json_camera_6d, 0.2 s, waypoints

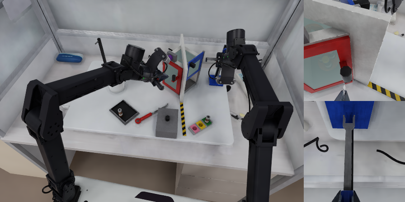R 316 -174 867, 10 -7 99, -99 -8 9, 12. L 55 -98 781, 77 2 64, 45 69 -57, 0. Camera 710, -2 -62 -78
{"right": {"position": [0.316, -0.174, 0.867], "rotation": [-0.070, 0.994, 0.080, -0.993, -0.077, 0.092], "gripper": 0.012}, "left": {"position": [0.055, -0.098, 0.781], "rotation": [0.445, -0.728, -0.521, 0.453, 0.685, -0.570], "gripper": 0.000}}

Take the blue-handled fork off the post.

{"right": {"position": [0.313, -0.167, 0.854], "rotation": [-0.071, 0.994, 0.088, -0.993, -0.079, 0.090], "gripper": 0.000}, "left": {"position": [0.055, -0.097, 0.781], "rotation": [0.448, -0.726, -0.521, 0.449, 0.687, -0.571], "gripper": 0.000}}
